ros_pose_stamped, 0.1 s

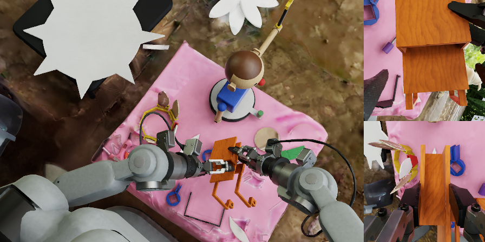R 407 9 174, -4 65 -76, 0 -76 -65, 32. L 336 5 178, 42 -48 -77, 53 -57 63, 96. Camera 158 -1 1275, 20 16 -97, 64 -77 0
right_pose: {position: {x: 0.4072, y: 0.0088, z: 0.1740}, orientation: {x: -0.937, y: -0.009, z: 0.018, w: 0.349}}
right_gripper: {position: 0.0322}
left_pose: {position: {x: 0.3357, y: 0.0054, z: 0.1776}, orientation: {x: 0.877, y: 0.341, z: 0.113, w: 0.318}}
left_gripper: {position: 0.0959}

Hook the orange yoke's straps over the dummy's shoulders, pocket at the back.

right_pose: {position: {x: 0.4073, y: 0.0087, z: 0.1739}, orientation: {x: -0.937, y: -0.008, z: 0.019, w: 0.349}}
right_gripper: {position: 0.0000}
left_pose: {position: {x: 0.3386, y: 0.0008, z: 0.1738}, orientation: {x: 0.877, y: 0.341, z: 0.114, w: 0.319}}
left_gripper: {position: 0.0962}
